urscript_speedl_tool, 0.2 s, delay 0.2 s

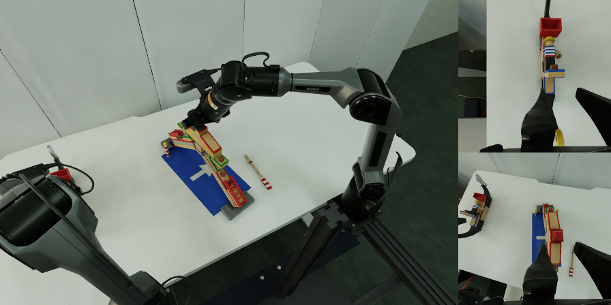R -71 526 539, -36 86 37, 75 4 65, 54. L -462 676 357, -16 92 34, 89 -1 46, 58. Camera 804, 0 78 63, 100 0 0

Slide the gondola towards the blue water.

speedl(in_tool([0.000, 0.000, 0.000, 0.00, 0.00, 0.00]), a=5) # right
rq_move(112) # right
speedl(in_tool([0.008, 0.002, 0.007, 0.00, 0.00, 0.01]), a=5) # left
rq_move(107) # left
